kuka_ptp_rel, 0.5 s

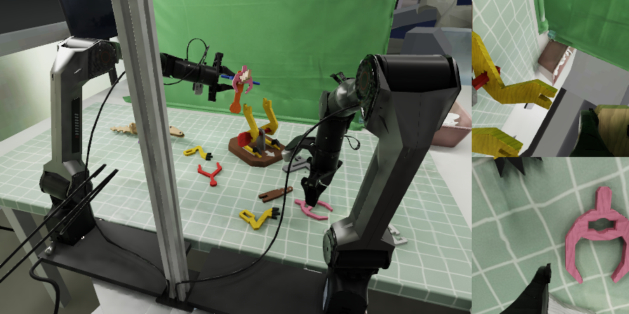R joints 15 84 -45 2 55 -59, 225 -229 67, 1 2 -100, 96 -28 0, 90. L joints -9 110 -82 -88 43 -9, 491 62 222, 55 -77 -32, 47 -4 88, 24. Camera -390 -207 531, 81 25 -54, 29 -96 0

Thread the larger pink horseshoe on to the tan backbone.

R: PTP_REL {A1 -0.13, A2 0.09, A3 0.02, A4 0.14, A5 -0.16, A6 -0.20}
R: GRIP(90.1)
L: GRIP(0.0)
